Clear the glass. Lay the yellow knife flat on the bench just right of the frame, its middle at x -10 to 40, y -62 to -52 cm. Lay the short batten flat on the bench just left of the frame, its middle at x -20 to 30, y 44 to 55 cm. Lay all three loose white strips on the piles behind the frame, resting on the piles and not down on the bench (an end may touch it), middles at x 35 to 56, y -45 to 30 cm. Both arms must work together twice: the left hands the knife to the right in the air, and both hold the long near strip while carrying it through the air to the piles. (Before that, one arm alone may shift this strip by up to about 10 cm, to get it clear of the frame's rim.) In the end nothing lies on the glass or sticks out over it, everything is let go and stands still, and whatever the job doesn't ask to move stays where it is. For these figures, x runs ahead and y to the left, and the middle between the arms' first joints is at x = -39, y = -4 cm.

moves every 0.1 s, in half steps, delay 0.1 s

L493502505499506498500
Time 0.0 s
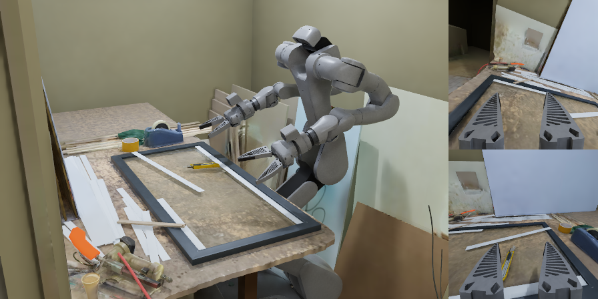C521 R478673756414539468464499593119e636627793 L520669631413535467456470585119e668629703

R498500501 L490502510498510497500
R495500503502496499500 L473500524494522495500e516526421
R493500505 L462502533491532494500e515536391
R491496501502494499500 L455504541489538491500
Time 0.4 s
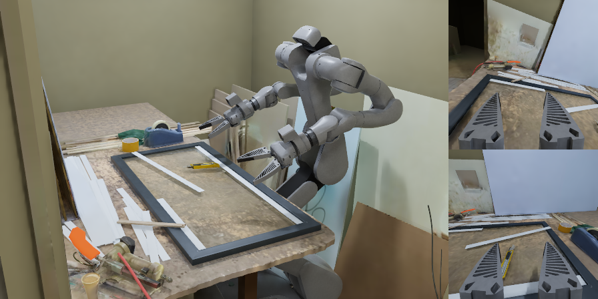C521 R478674757415540467463499593119e635629794 L517670634410538477466475591119e668633692

R489496502502492499500 L453506542489538491500
R485496503502490496493 L452502540489540491500
R485496503502490496493 L454502539489540491500
R482492502503488498493e461544532 L454502539489538491500
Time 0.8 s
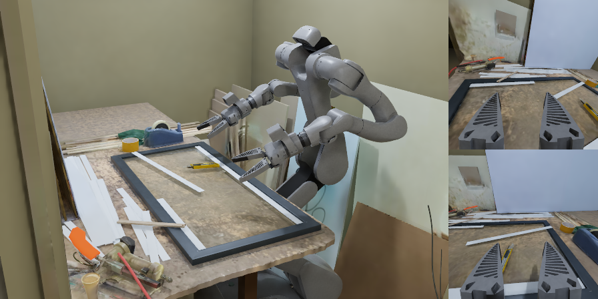C521 R476675758418544463458498591112e630635797 L509672642410544498490484598119e663642670

R482494505503486498500e456544538 L454504539489538491500e443522364
R481496504503486498494 L456504535486538490500e437506359
R482500505504488495500 L458506531486538490500
R481504508504488495494 L457504532486540490500
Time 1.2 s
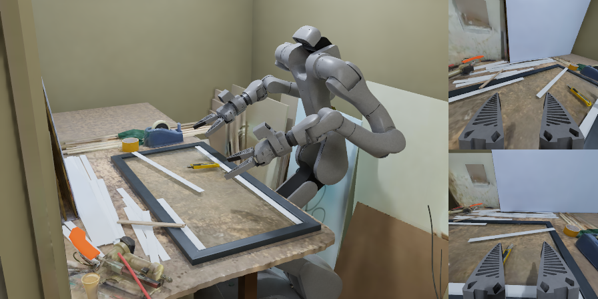C521 R472674760424547456449497586104e619644804 L500674651417552520518492598119e649645642

R481502508504486495500 L457504532486540490500
R481504511504486495493 L457504529486538490500
R480504509504488495500 L459504528488536489500
R480504509504488495494 L458502527486536490500e405424393
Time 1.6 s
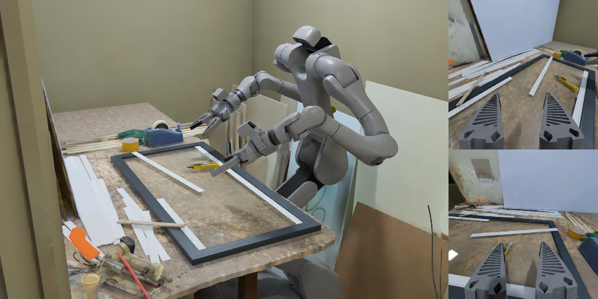C521 R469675762430551451441497581095e608650811 L492676659429560537544496590119e632637621

R481502511505486497500e441508552 L455500523486538490500e401410401
R481502511505486497494e442500554 L454498514484536491500
R482504510505488494500 L451490514484536494500
R481504511505488494494 L452486518484536499500
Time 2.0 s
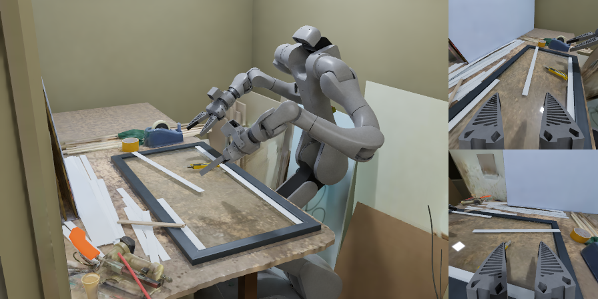C521 R466675764435555447435497576088e598651819 L487680667445568549564496577119e614626607

R479502512504488495500 L450484512482534502500
R480502514504488495494 L458484517482534505500
R482502512504488495500 L464482525481534508500
R482502512505486497493 L471486532481534511493
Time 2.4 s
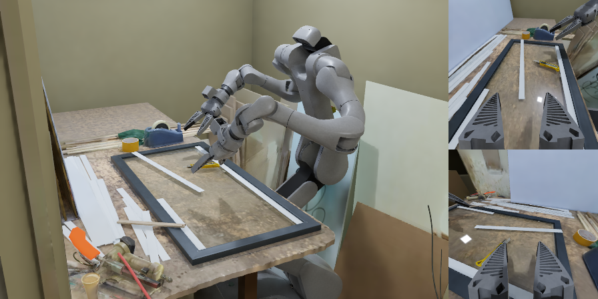C521 R463676766442559443428497570080e588650826 L483682673459574553581503558119e597617602

R480500514505486497495 L474488537482534512493
R479500515505488497494 L478492542483536511494
R477500513505488497500 L479494544482536510500
R479500512504488495494 L477492545482536510494
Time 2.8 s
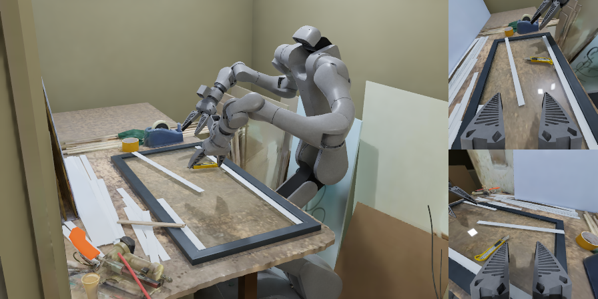C521 R459677768451563440422498562071e577646833 L480684682470580552594514532108e582614603

R479498512504488495500 L478492546483536511500
R479498512505486497494 L478494546485536510495
R479498512505486497500 L481498547484536509500e428466515
R480500514505488497494 L481498547484536509495e425456518
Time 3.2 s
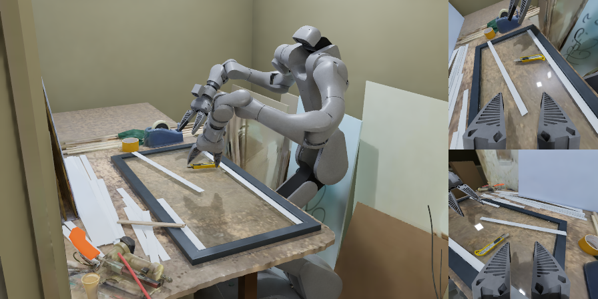C521 R456677771459566437416499554063e569642837 L479687692481585550598519505101e568611606

R482502512505490497500 L472488541482536512500
R483502511505492497500 L476492543481538511495
R485500510503492498500 L483498550484538509500
R487500506503494498500 L483500550484536509495e428454537
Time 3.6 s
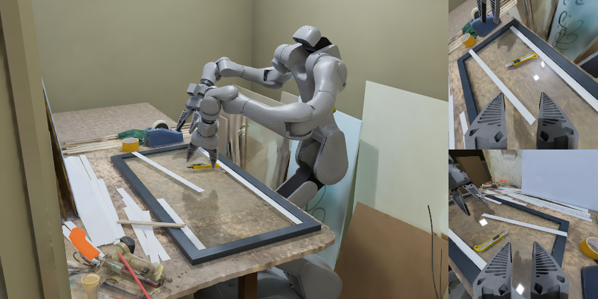C521 R454677772464568437413500549060e563639840 L477688700488590543595523477094e554605612

R489500505502494499500 L485504549483536507500e429446541
R493500505 L476490546482538510494
R493500505 L480496548482538510500
R497502502e497484509 L486502551484538509495
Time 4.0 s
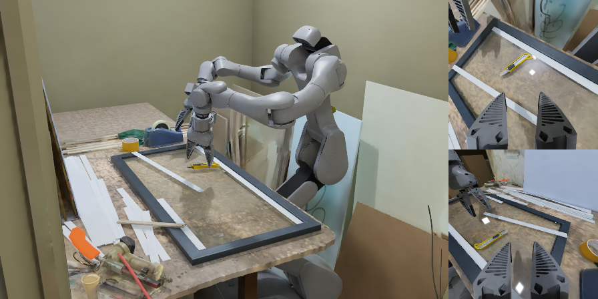C521 R453677773466568436412500548060e561637841 L475690709494594534584523451086e541597622

Re497484509 L489504551483538507500e440448565
R501504504 L488506550483538507495e442438574
L479492551484538509500
L483496553484538509495
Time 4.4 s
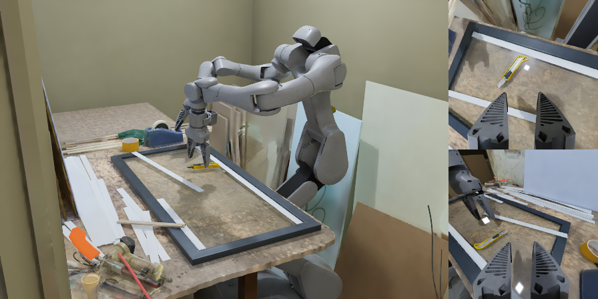C521 R453677773466569436412500547060e561636842 L473692717498597525571519432080e532591634

L487506552483538507500
L492508552483538507495e465454597
L491508550483538507500e471448602
L483496550484536509495
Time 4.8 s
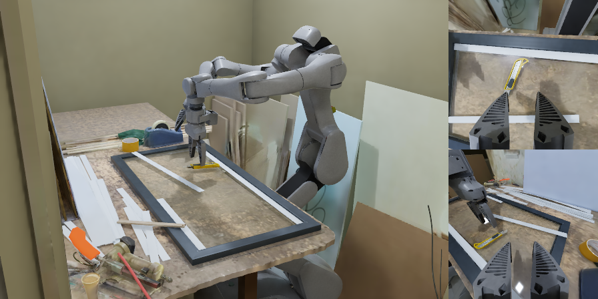C521 R452677773466569436412500548060e561636842 L471695725499599513550512414074e525586651

L490500548486532507500
Re496490505 L495504535489524505500
Re497488507 L496504527491520504500e499470569
L495504521491518504500e501466569
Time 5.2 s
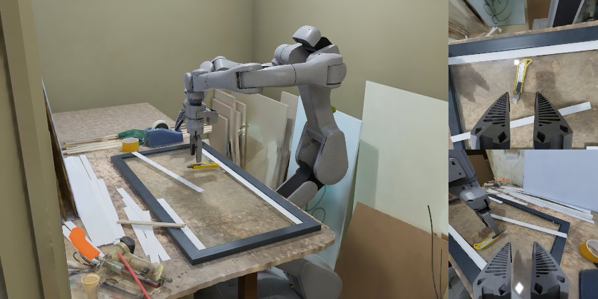C521 R452677773466569436412500548060e561635842 L471697732498600505534505406070e523582666

L490492524493516505500
L495496521497512502500
L499502516496510501500
L498502508496508501500e507482542
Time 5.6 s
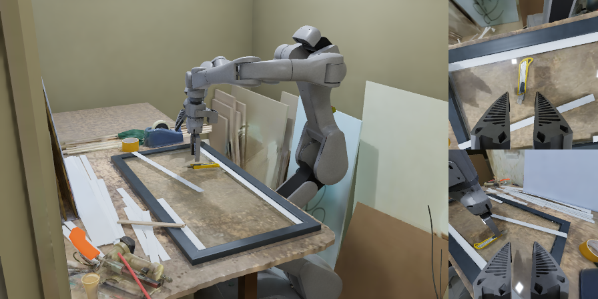C521 R453677773466569436412500547060e561634842 L469696736496600501525502403070e524578676

L500504510496508501495e508478543
L493492515497510502495
L497498517497510502500
L501500509498506501500
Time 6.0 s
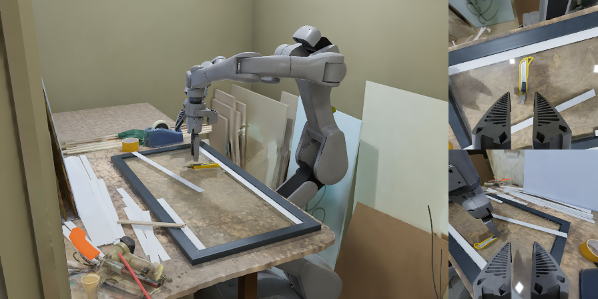C521 R452677773466569436412500547060e561634843 L469696738495600499520500402065e525577682

hold
hold
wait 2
L501508497
L501514494
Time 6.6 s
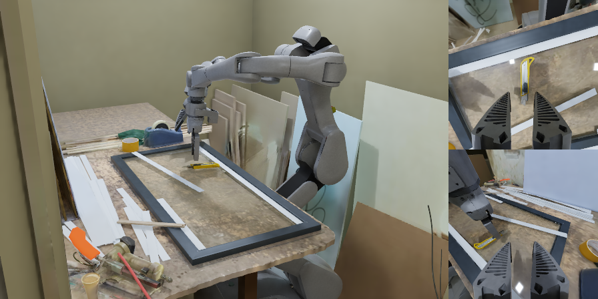C521 R452677773466569436412500547060e561634843 L469697738495600499519500402065e525578682

L503524493500500500495
L503528493500500500495
L501526494500500500492
L501522497500500500492e501502509
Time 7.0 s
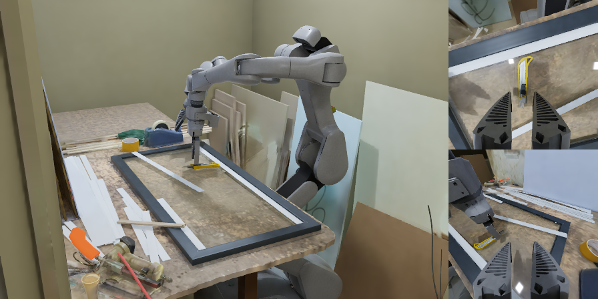C521 R452677773466569436412500547060e561634843 L469701736495600499518499402057e524579683

L501518497500500500494e501500509
L501508504
L502508503
L502512503
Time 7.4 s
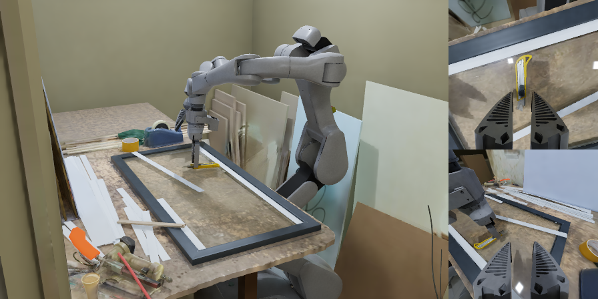C521 R452677773466569436412500547060e561634843 L469704735494600498518499402051e525580683

L502508503
L502508503
L501510502
L501508502500500500495
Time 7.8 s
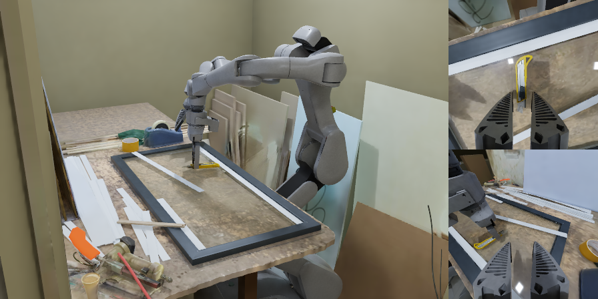C521 R452677773466569436412500547060e561634843 L469706736495600498518499402050e525581684

L499504503500500500495
L498502501500500500492
L500502500500500500492
L500502500500500500492
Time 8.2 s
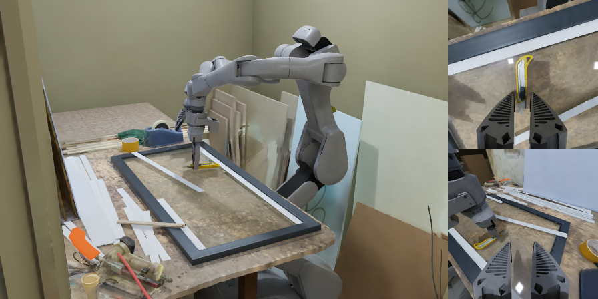C521 R452677773466569436412500547060e561634843 L469706736495600498518499402038e525581684

L500500500500500500492
L500500500500500500492
L500500500500500500492
L500500500500500500492
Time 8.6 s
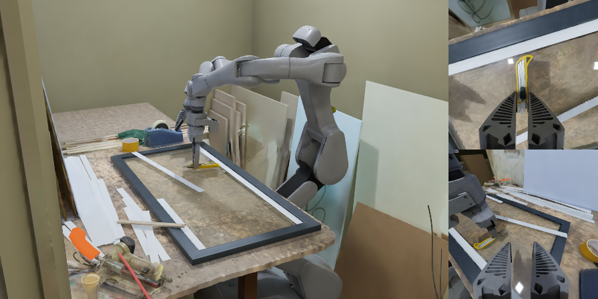C521 R452677773466569436412500547060e561634843 L469706736495600498518499402029e525581684

L500500500500500500495
L500500500500500500495
L500500500500500500506
hold
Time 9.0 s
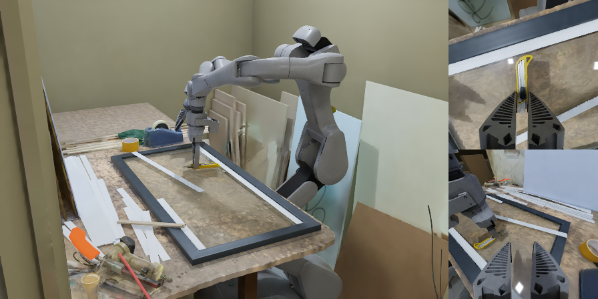C521 R452677773466569436412500548060e561634843 L469706736495600498518499402029e525580684

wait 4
R503498493502498499500 L500488500
R505498487502496499500 L500476500
R512498472502492499500 L499462496502492499500
R519496460502490499500 L500454490505484497500
R522492451503486501500 L500462478505472497500
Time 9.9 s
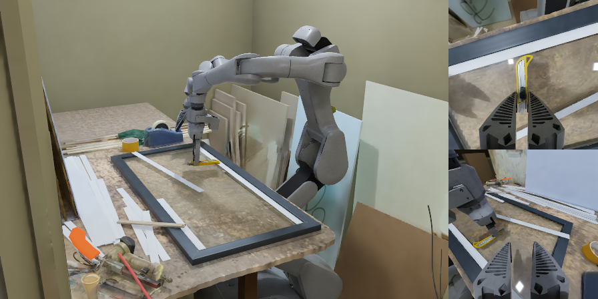C521 R455677768469570435410500543060e559633843 L470699735496600500524501403029e524577679

R523492448503486501500 L500476468507464495500
R524492447504486499500 L501484466508460494500
R524492447504486499500 L500484464508458494500e503472459
R524492447503486501500 L501484466508458494500e505468465
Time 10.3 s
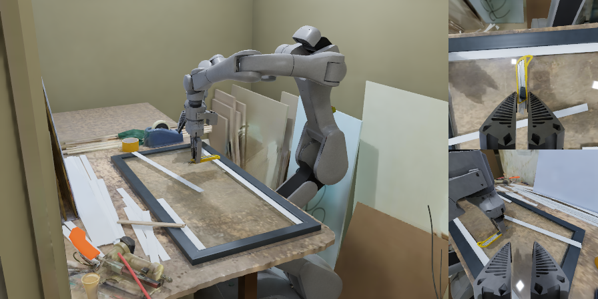C521 R458676760475572435407500536060e555631843 L471697730500600504546503412029e524573672

R523492448503486501500 L497482463507460495500
R524492450503486501500 L498482465507460495500
R524492450503486501500 L501486466505460494500
R524492450503486501500 L502484467507460493500
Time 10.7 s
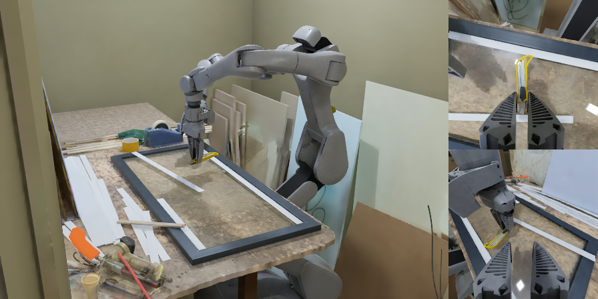C521 R463675749482573434404500527060e549628843 L472694722502600509571504430029e525568663

R522492451504486499500 L502484467508460494500
R522492451504486499500 L501486466508458494500e512478460
R521490449503486501500 L501486466508458494500e513478462
R521490449504486502500 L500484464507460495500
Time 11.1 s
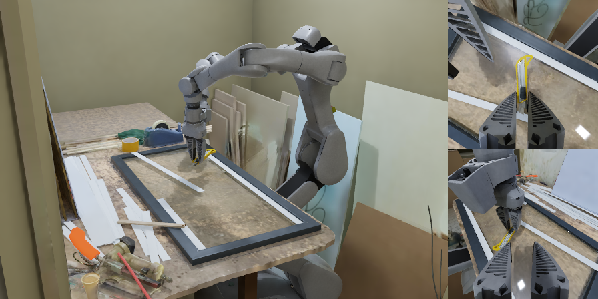C521 R468674740488574434402501518060e543626842 L472692716503599515588505453029e527566655

R522490451504486502500e462496487 L501484466505460494500
R522490451504486502500e461498486 L501484466507460493500
R515482451502488503500 L502484467508460494500
R515484451502488503500 L503486466507460495500
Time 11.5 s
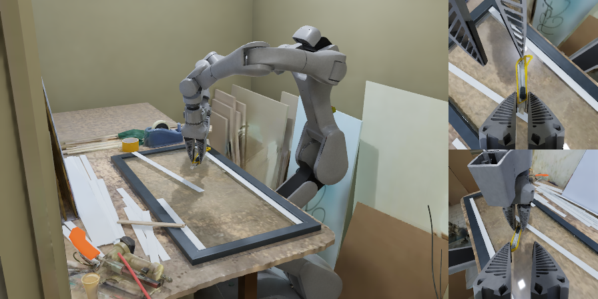C521 R472674732494575435401501511060e536624841 L473690710503598520597503475029e530564649

R516490453504488502500 L503486466505462494500
R508500456502490503500e461510478 L502490474504472495500
R498508458501492504500e468538471 L500492483503482498500e510508472
R496506455498496504500 L503496493503492498500e505508482
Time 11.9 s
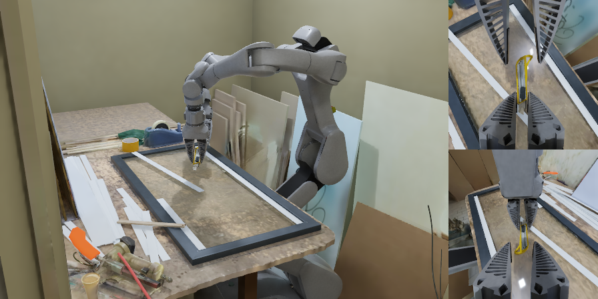C521 R476678724499577436400502505060e530623838 L473688706501597523600501494029e532564642

R492506464 L504502495
R495510475e494538477
R499506484e498538479
R506506481
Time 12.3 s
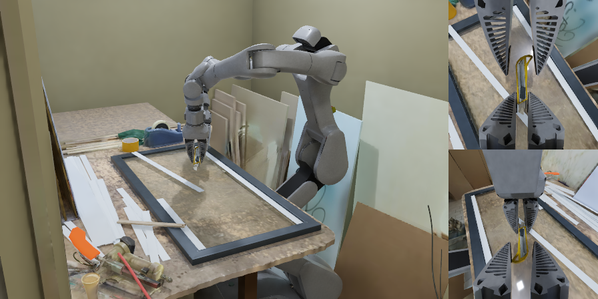C521 R474680719498577436400501504060e527629833 L473688705501597524600500495029e532564641

R506510484
R501508487
R499506488
R500506490e502518489
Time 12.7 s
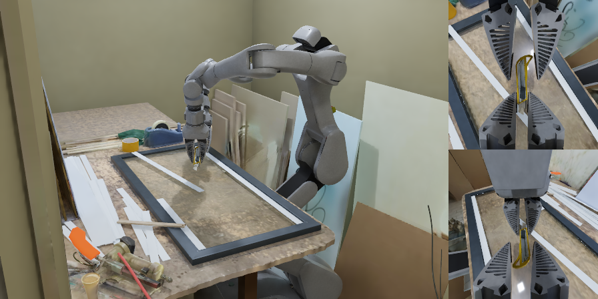C521 R475682717498577436400501504060e527632831 L473688705501597524600500495029e532564641

R500504493e503518491
R505504489
R505506489
R502504492
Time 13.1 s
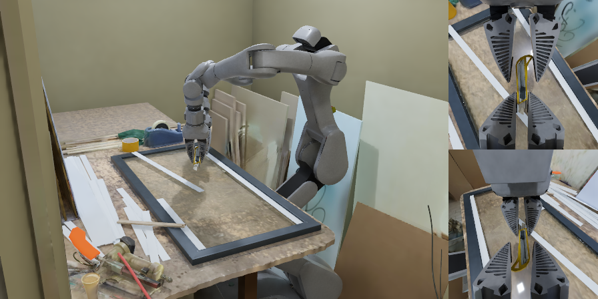C521 R475684716498577436400501504060e527634830 L473688705501597524600500495029e532564641

R499500496498500501495
R501498497498500501495
R502500499500500500492
R503500498500498500492
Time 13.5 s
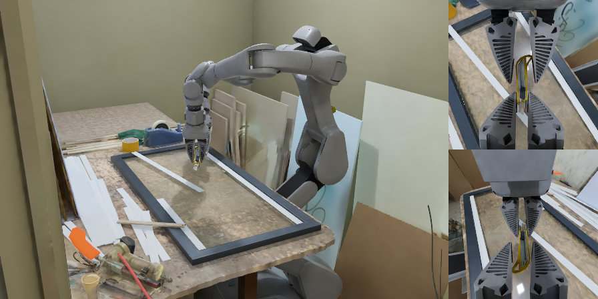C521 R474684715498576435400500504052e527634830 L473688705501597524600500495029e532564641

R503500498500498500492
R502500499501500502492
R500500500501500502492
R502498499500500500492
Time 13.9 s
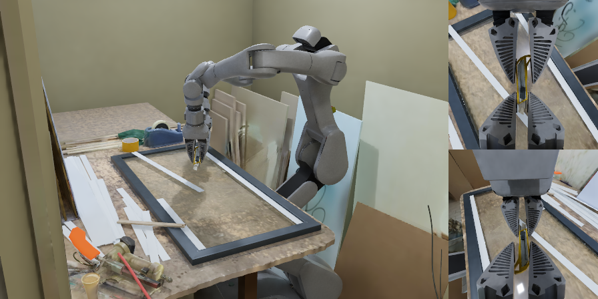C521 R474684715497577436400500504039e527635830 L473688705501597524600500495029e532564641

R502498499500500500492
R502498499500500500495
R502498499500500500495
R502500499500500500506
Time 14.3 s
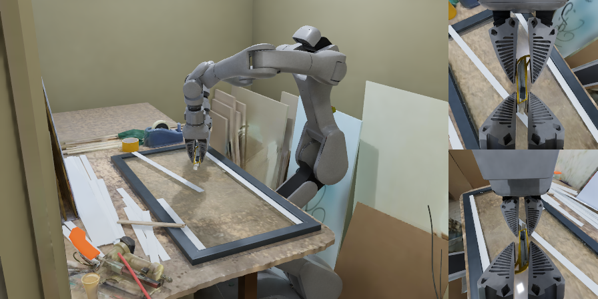C521 R474684715497577436400500504038e527635830 L473688705501597524600500495029e532564641

hold
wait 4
L500500500500500500525
L500500500500500500525
L500500500500500500516
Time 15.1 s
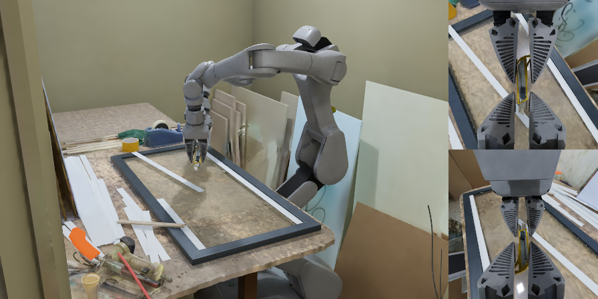C521 R475684715497577436400500504038e527635830 L473688705501597524600500495051e532564641

hold
hold
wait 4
R497500507 L499494496
R496500515 L500486493
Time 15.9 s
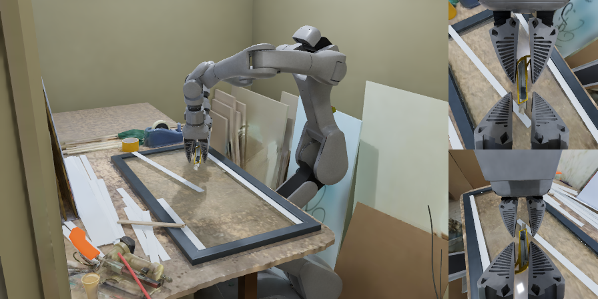C521 R474683715497576436400500504038e527634831 L473688705501597524600500495053e533564640

R493502536 L499470488
R493506553 L500458486
R494514562501504497500 L496460476501496502500
R496520566499508498500e559512523 L493468468501492502500
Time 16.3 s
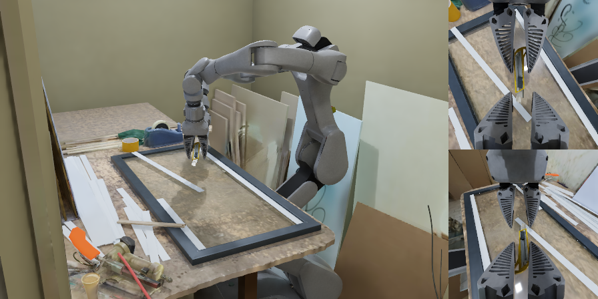C521 R472681723495575434400498505038e533633834 L473681702501597524600500496053e535561638

R500528568499514498500e575530517 L489484456501486502500
R505530564498520497500 L485498450500482500500
R507528560496520498500 L483508444501480502500
R507528560496520498500 L480512443501478502500e516520463
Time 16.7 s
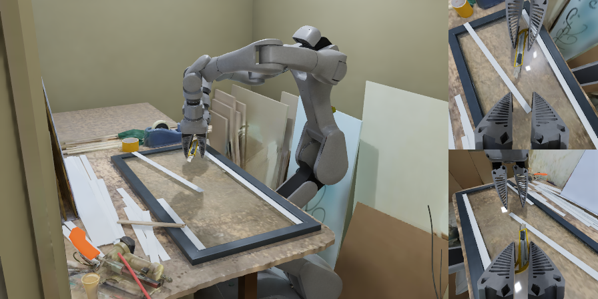C521 R469684737485574434402496519038e548637838 L469680692496597526600502509053e539561632

R505524560494518499500 L485514442503478501500
R502520559494518499500 L484518441500478500500
R502520559494520499500 L483516439500478500500
R499518559496520501500 L482514442503478501500
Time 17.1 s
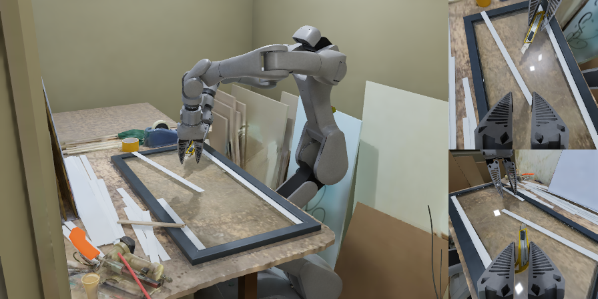C521 R468686748476571434405497530038e560640838 L466682683492596526598502521053e541563627

R497518560496520501500 L482514442503478501500
R496516561497520502500 L484514441501476502500
R494516562497520502500 L485514442501476502500
R496514561495520503500 L485514442503478501500
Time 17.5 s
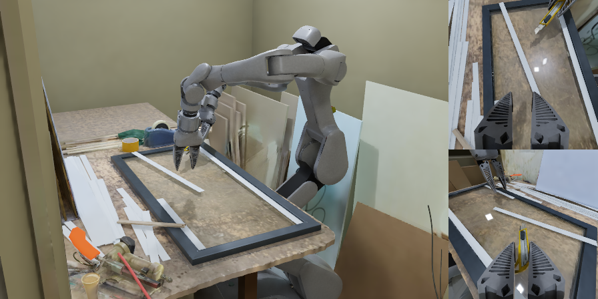C521 R466688761465568436411496545038e574643837 L462684671486596526593503538053e544566622

R492514563494520502500 L483514444503478501500
R492516563496520501500 L482514442503478501500
R490516567497522502500 L483514444502478499500
R490516567497522502500 L483514444500478500500
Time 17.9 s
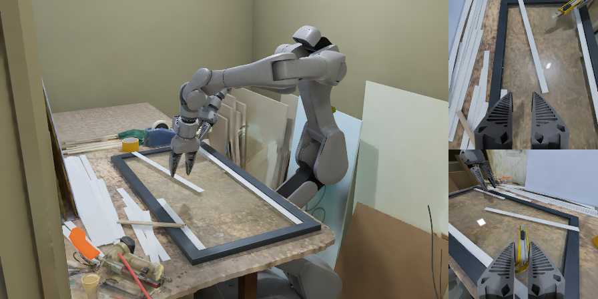C521 R464689770456565438417496555038e583644834 L458686661483595526587503549053e546569619

R491516569496522501500 L483514444501478502500e511526480
R490516570496522501500 L485514442503478501500e513528479
R490518570497522502500 L488522436502478499500
R490518570497522502500 L484520438500478500500
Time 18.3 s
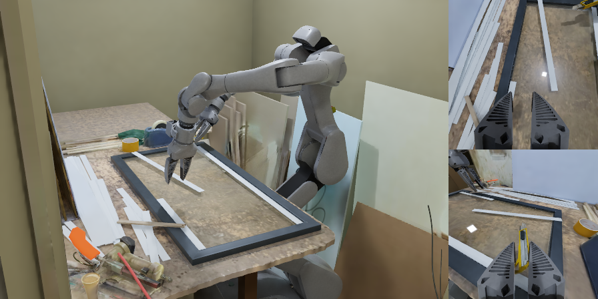C521 R462691782446562443425496566038e591646830 L454688651478594525579502562053e548572616

R491516569497522502500 L485516442501478502500
R491516569495522503500 L486516444503478501500
R491516569495522503500 L485516442502478499500
R491516572496522501500 L485514442502478499500
